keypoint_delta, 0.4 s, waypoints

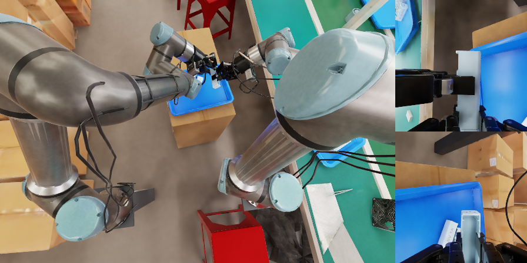R 123 675 454, -73 68 -9, -68 -73 -8, 23. L 113 678 497, 70 71 7, -70 70 -9, 27. Camera 764, 5 96 28, 100 -6 0

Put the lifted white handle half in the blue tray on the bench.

R502500500484483498516517502 L492490498484516498516484502
